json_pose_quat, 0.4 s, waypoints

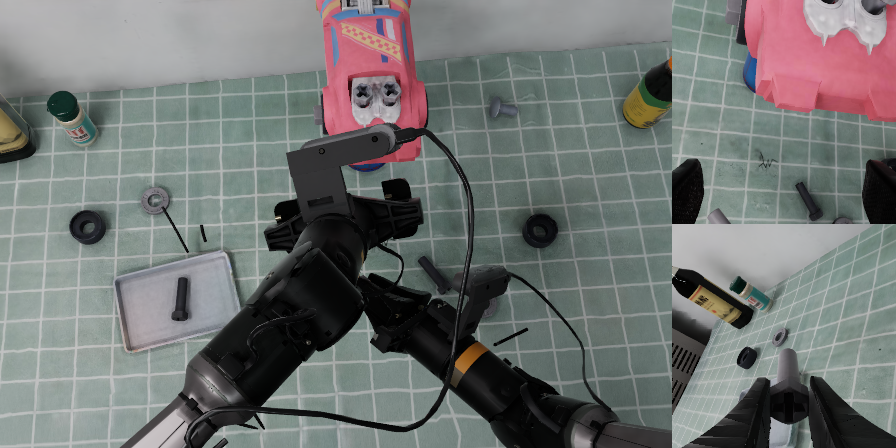R 282 -7 148, 72 64 -27, 27 -62 -74, 18. L 346 7 262, 60 -21 -77, 0 -96 27, 75. Camera 91 49 953, 32 -3 -95, -10 -100 0
{"right": {"position": [0.282, -0.007, 0.148], "rotation": [0.434, -0.793, 0.058, -0.423], "gripper": 0.018}, "left": {"position": [0.346, 0.007, 0.262], "rotation": [0.128, 0.940, 0.044, 0.312], "gripper": 0.075}}

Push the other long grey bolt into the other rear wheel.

{"right": {"gripper": 0.005}, "left": {"position": [0.369, -0.025, 0.289], "rotation": [0.005, 0.906, -0.019, 0.422], "gripper": 0.100}}
